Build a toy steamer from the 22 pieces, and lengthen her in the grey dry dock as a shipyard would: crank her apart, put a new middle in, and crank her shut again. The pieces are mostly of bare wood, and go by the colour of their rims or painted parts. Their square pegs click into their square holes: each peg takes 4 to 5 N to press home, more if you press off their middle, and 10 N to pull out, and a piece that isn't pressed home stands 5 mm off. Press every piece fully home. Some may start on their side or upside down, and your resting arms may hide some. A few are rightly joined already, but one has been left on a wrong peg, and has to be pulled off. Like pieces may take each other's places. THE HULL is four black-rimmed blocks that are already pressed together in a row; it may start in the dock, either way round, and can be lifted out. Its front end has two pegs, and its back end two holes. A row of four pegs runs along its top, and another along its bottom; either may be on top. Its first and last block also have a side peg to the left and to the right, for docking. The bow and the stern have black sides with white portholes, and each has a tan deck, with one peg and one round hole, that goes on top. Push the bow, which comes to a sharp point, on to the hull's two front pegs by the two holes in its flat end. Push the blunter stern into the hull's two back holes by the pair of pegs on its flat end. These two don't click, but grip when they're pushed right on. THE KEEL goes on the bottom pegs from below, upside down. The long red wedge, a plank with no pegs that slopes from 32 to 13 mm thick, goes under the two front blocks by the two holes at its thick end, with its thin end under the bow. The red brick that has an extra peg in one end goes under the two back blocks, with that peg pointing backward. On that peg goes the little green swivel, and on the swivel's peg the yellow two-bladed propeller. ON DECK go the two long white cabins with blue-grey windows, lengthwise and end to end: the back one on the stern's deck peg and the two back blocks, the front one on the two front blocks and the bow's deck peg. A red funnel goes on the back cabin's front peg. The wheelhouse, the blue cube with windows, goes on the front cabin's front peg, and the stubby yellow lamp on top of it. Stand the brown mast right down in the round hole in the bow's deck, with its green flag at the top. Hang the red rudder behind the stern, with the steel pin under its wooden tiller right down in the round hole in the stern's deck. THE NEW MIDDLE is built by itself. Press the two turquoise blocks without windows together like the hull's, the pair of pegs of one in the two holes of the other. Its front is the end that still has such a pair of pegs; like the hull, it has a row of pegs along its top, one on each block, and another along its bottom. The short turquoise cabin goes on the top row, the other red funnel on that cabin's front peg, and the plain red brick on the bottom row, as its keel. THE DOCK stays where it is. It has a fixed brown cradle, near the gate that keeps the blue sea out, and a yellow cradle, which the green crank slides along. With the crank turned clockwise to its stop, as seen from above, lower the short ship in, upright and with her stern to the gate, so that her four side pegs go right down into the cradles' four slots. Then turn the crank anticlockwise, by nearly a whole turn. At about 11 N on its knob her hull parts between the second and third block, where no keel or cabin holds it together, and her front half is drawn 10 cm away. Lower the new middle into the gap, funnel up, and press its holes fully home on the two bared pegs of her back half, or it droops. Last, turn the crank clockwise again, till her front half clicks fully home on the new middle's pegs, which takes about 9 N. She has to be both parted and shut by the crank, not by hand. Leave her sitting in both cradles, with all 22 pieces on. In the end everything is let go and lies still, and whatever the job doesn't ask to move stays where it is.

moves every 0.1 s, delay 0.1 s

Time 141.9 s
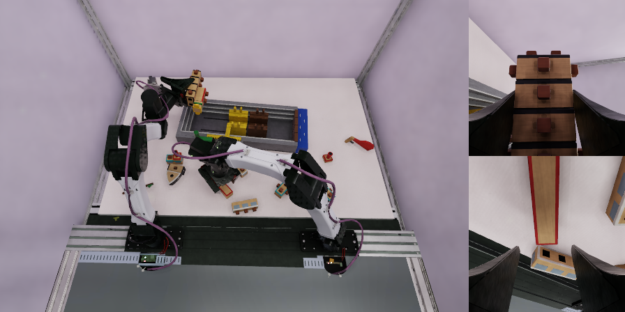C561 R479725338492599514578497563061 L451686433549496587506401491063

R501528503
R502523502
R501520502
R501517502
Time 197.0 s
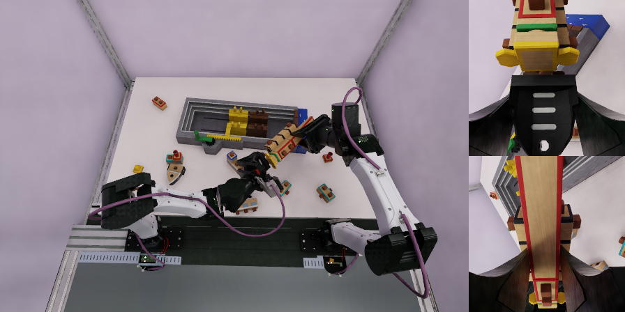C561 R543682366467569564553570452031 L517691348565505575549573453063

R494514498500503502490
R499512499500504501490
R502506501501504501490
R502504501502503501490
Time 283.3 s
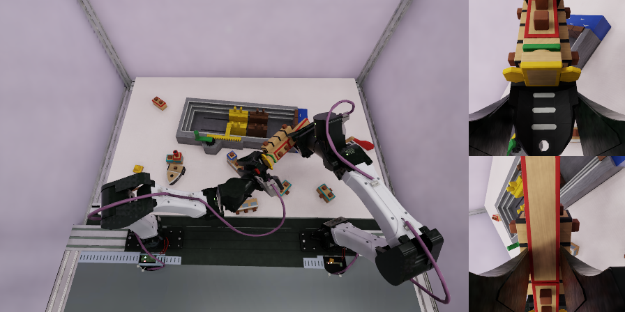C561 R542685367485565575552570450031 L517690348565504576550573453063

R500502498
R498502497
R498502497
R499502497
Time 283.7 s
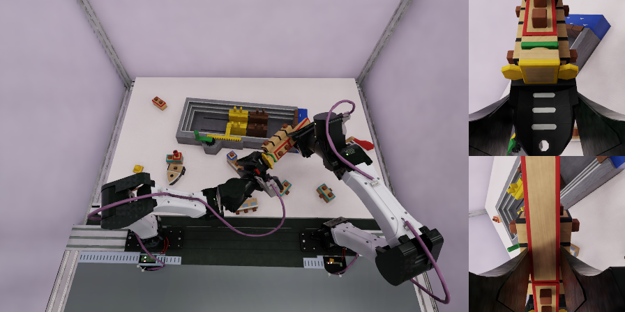C561 R543685367485565575551570450031 L517691348565505576549573453063

R499502497
R498502497
R498503497
R498502497
R498502497
R498503497
R497503497
R498503497
R498503496
R498504496499500501490
R499506495
R499506495
R499506495
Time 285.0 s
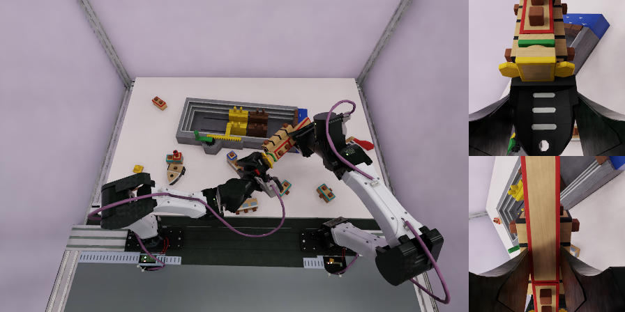C561 R543685367486564575551570450031 L517691348565505576549573453063

R499506495
R499505495
R499505495
R499505495
R499506495
R499505495
R499505495
R499505496
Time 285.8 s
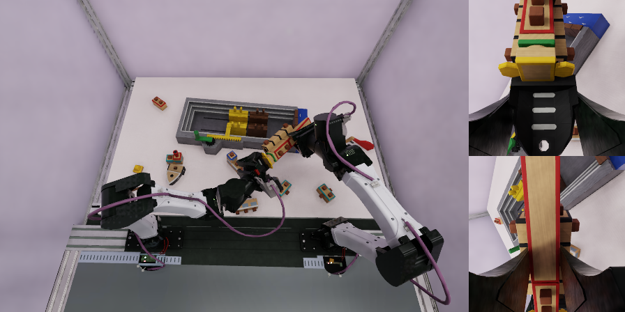C561 R543685367486564576550570450031 L517691348565505576549573453063

R499505496
R499505496
R499505496
R499505496
R499505496
R499505496
R499505496
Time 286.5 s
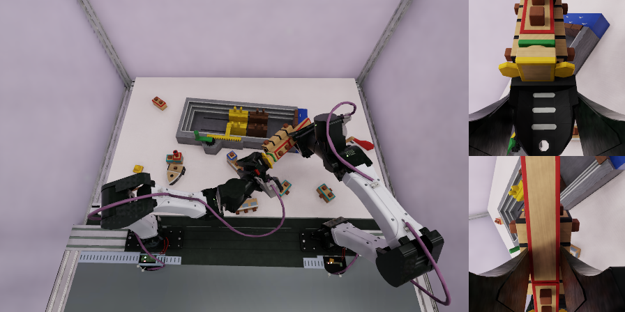C561 R543685367486564576550571450031 L517691348565505576549573453063

R499504497
R498504497
R498503497
R498503497
R499503497
R499503497
R499503498
R499503498
R499503498
R499503498
R499503498
R499503497
R499503498
R499503498
R499503498
R499503498
R499503498
R499503498
R499503498
R499503498
R499503498
R499503498
R500503498
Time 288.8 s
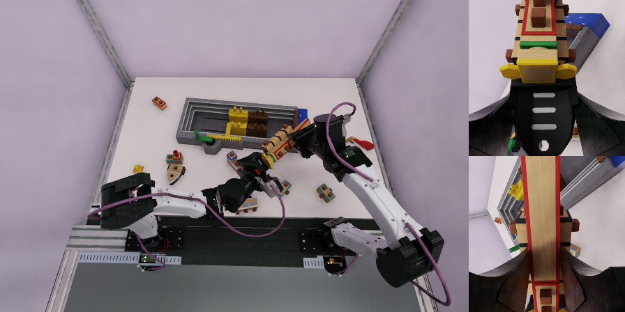C561 R543685367485564575550571450031 L517691348565505576549573453063

R500502499
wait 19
R501501499
R500501499
hold
hold
hold
hold
hold
hold
hold
hold
hold
hold
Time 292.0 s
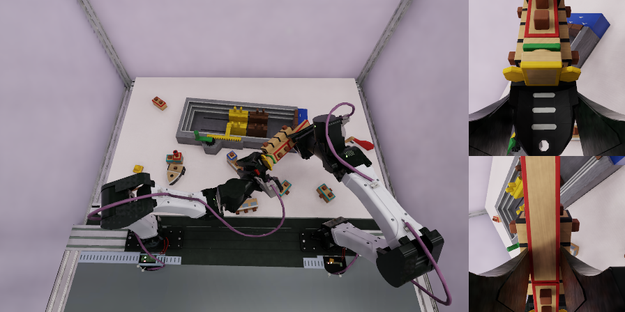C561 R542686366485565575550570449031 L517691348565505576549573453063

hold
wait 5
R498499499
R494499497501498500490
R493500497
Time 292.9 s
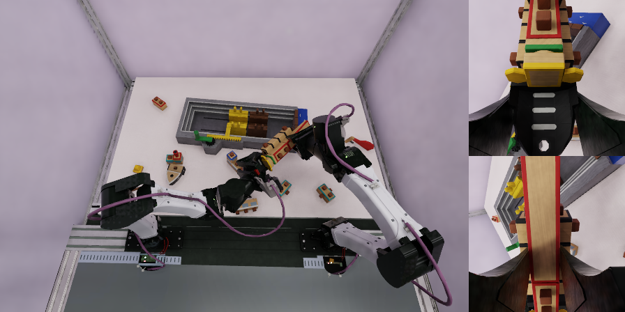C561 R542686366486565575551570450031 L517691348565505576549573453063

R492501497500497501490
R491501497499496501490
R492499498500497501490
R492499498500497501490
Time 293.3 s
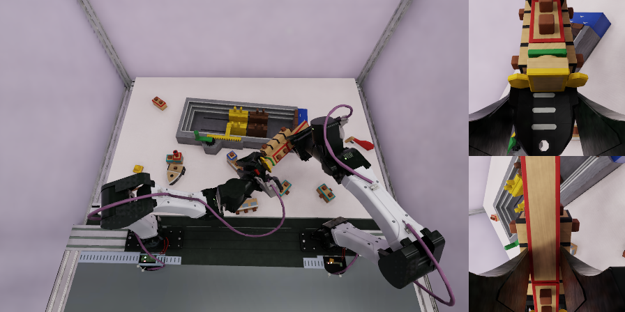C561 R541686365485564575552570451031 L517691348565505576549573453063

R493499499500498502490
R492499498499497502490
R491500497499496502490
R491500497499496502490
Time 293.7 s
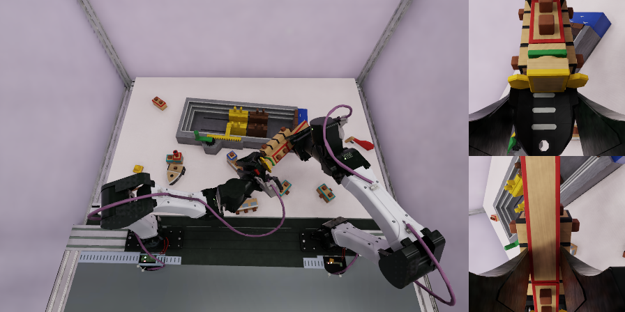C561 R541686365486564575553569451031 L517691348565505576549573453063

R492500498499496502490
R492500497499496502490
R491500497499496502490
R491500497499496502490
R492500497499496502490
R492500497499496502490
R492500497499496502490
R492500497499496502490
R492500497499496502490
R491500497499496502490
R492500498499497502490
R493500498499497502490
R493500498499497502490
R493500498499497502490
R493500498499497502490
R493500498499497502490
R493500498499497502490
R493500498499497502490
R493500498499497502490
R493500498499497502490
R493500498499497502490
R500500502500498501490
R506500505500500500490
R505500505
R505499504
R505498503501503500490
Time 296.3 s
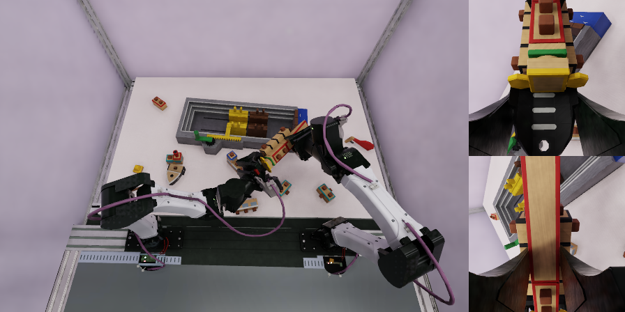C561 R541687365484565575552570451031 L517691348565505576549573453063

R504497503502505501490
R504498503502505501490
R504498503502504501490
R504498502501504501490
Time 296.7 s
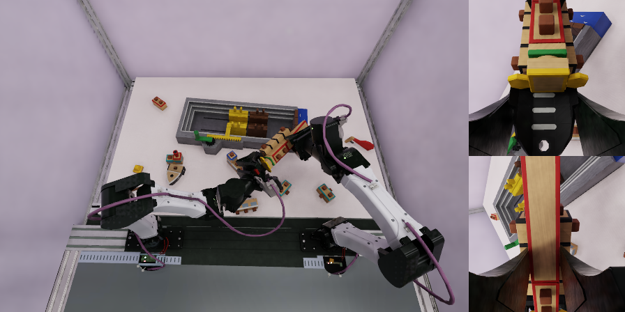C561 R541687365485564575552570451031 L516691349565505576549573453063

R504498502501504501490
R505498502501504501490
R505498502501504501490
R504498502501504501490
R504498502501504501490
R505498502501504501490
R505498502501504501490
R504498502501504501490
R504498502501504501490
R505498502501504501490
R505498502501504501490
R504498502501504501490
R504498502501504501490
R505498502501504501490
R505498502501504501490
R504498502501504501490
R504498502501504501490
R504498502501504501490
R504498502501504501490
R505498502501504501490
R504498502501504501490
R504498502501504501490
R504498502501503501490
R504498502501503501490
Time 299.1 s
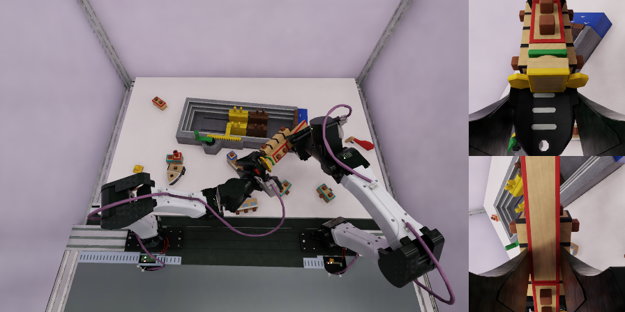C561 R541687365485564575552570450031 L516691349565505576550573454063

R504498502501503500490
R504498502501503500490
R504498502501503500490
R504498502501503501490
R504498502501503501490
R504498502
R504498502
R504498502
R504498502
R504498502
R504498502
R503498502
R503497503
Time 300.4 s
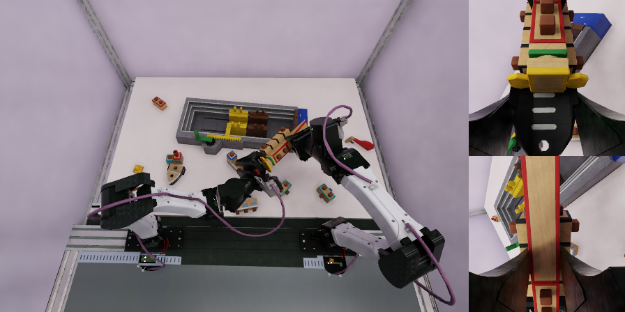C561 R541687365486564575551570450031 L517691349565505576550573453063

R503498503
R503497503
R502497503
R502498503
R502498503
R503498503
R502498503
R502498503
R502497503
R502497503
R502497503
R503498503
R502498503
R502497503
R502498503
R502498503
R502498503
R502498503
R502497503
R502497503
R502498503
R502498503
R502497503
R502498503
R502497503
R502497503
R502498503
R502498503
R502498503
R502497503
R502498503
R502498503
R502498503
R502498503
R502498503
R502498502
R501498502
R500498502
R500498502
R500498502
R500498501
R500498501
R500498501
R500498502
R500498501
R500498501
R500498501
R500498501
R500498501
R500498501
R500498501
R500498501
R500498501
R500498501
R500498501
R500498501
R500498501
R503499503
R506499505
R505499505
R505500504
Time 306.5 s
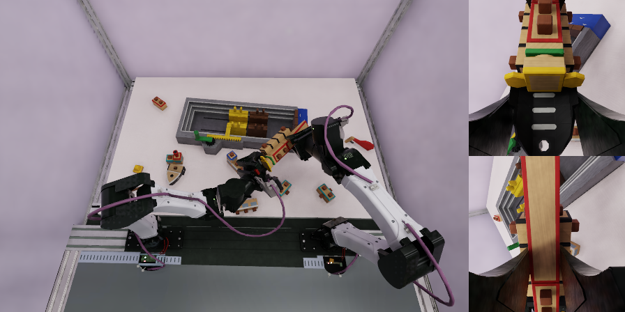C561 R541686366484564575549572450031 L517691348565504576549573453063

R504500501501503496490 L499501502
R504499500501505495490 L499501502
R504499499501505495490 L499501502
R506499500501505495490 L499501502
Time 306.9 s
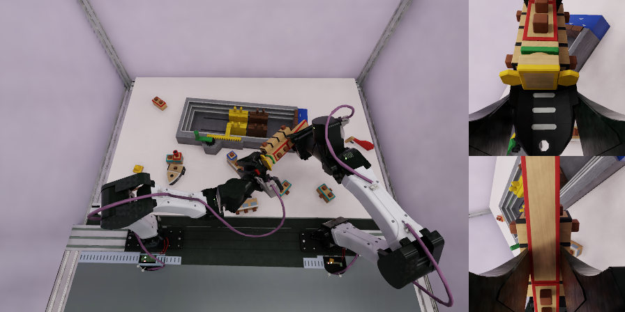C561 R541686366485563576548572450031 L517691348565505576549573453063

R507499500501504495490
R507499500501504496490
R507499500501503496490
R507499500500503496490
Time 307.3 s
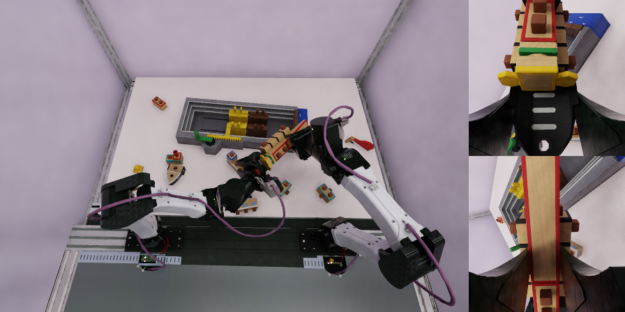C561 R541686366485563576548572450031 L517691348565505576549573453063

R507500500500503496490
R507500500500503496490
R507500500500503496490
R507500500500503496490
R507500500500503495490
R507500500500503495490
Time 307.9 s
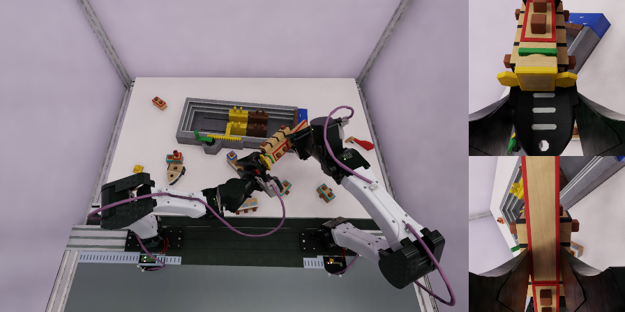C561 R541686366486563577548572450031 L517691348565505576549573453063

R506500500500502496490
R506500500500502496490
R506500500500502496490
R506500500500502496490
R506500500500502496490
R506500500500502496490
R506500500500502496490
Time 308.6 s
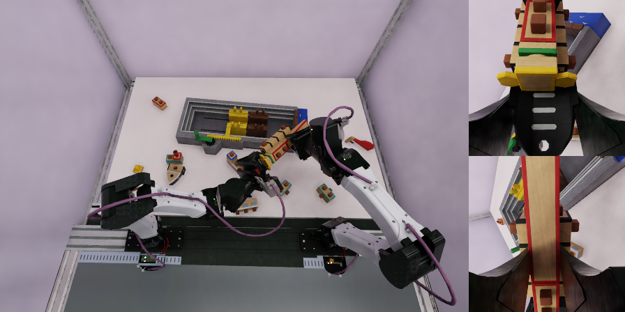C561 R541686366487563577548572450031 L517691349565505576549573453063

R506500500500502496490
R506500500500501497490
R505500500
R505499500 L500498500
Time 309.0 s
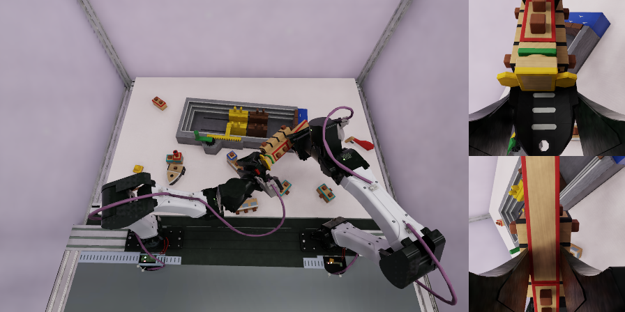C561 R541686366488563577548572450031 L517692349565505576549574453063

R504500500
R504499500
R504500500
R504500500
R504499500
R504499500
R504500500
R504500500
R504500500
R504500500
R504500500
R504500500
R503500500
R503501500
R503502500
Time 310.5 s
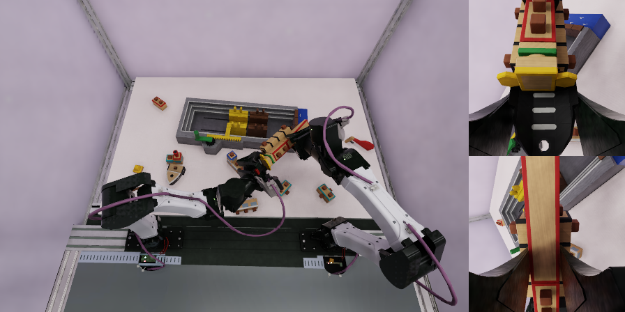C561 R541685366488562577549572450031 L517691349565505576549573453063

R503502500
R503502500
R503502500
R503502500
R503502500
R503502500
R502502499
R501502499
R501502499
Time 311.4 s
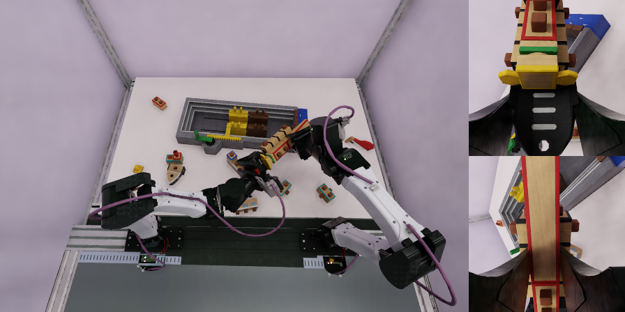C561 R542685366488562577549571450031 L517691349565505576549573453063

R501502499
R501502499
R501502499
R501502499
R501502499
R501502499
R500502499
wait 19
R500502500
R500504500
R500504500
R500504499
R500504499
R500504500
R500504499
R500504499
R500504499
R500504499
R500504499
R500504499
R500504499
R500504499
R500504499
R500504499
R500504499
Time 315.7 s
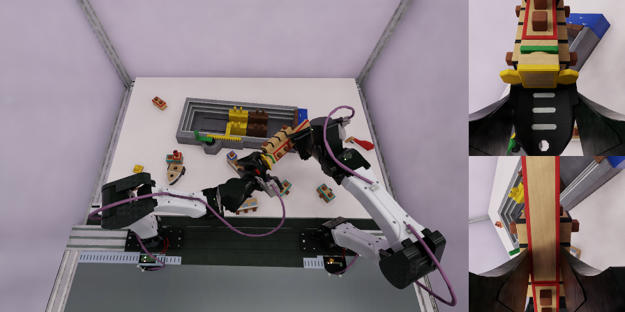C561 R542685366489563577549571449031 L517691348565505576549573453063

R499503500
R499502500
R498502500
R498502500
R498502500
R499502500
R499502500
R499502500
R499502500
R499502500
R499502500
R499502500
R499502500
R499502500
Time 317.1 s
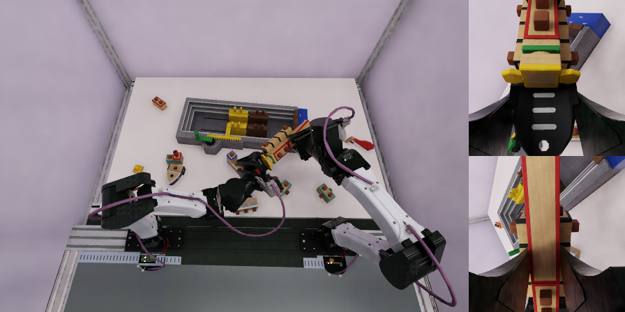C561 R543686366490562577549571449031 L517691349565505576549573453063

R499502500
R499502500
R499502500
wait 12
R499502500
R499502500
R499502500
R499502500
R499502500
hold
hold
hold
hold
hold
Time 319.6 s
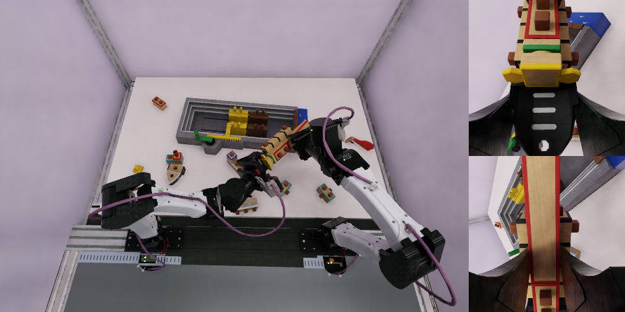C561 R542687366489563577549571449031 L517691349565505576549574453063

hold
hold
hold
hold
hold
hold
hold
hold
R500501500
R499501500
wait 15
R503497502
R505496504
R506495506
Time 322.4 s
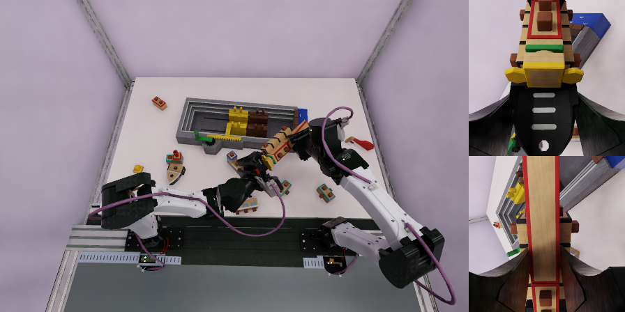C561 R542687366489563577549571449031 L517691349565505576549573453063

R508494508
R509492509
R509490510 L499502500
R507488509 L499502500
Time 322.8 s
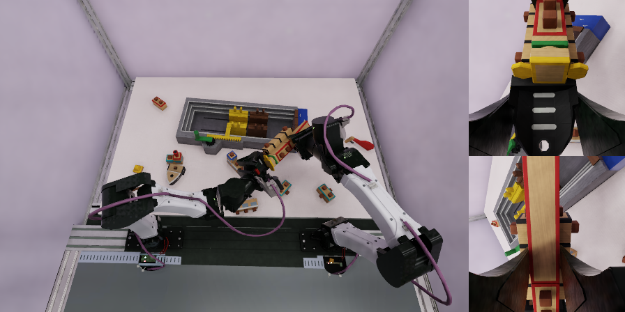C561 R544688367488565575550569448031 L517691348566504575550573453063

R505486508502502500490 L499502500
R504484508503502500490 L499502500
R503483507503502501490 L499503500
R504483507504502501490 L499503500
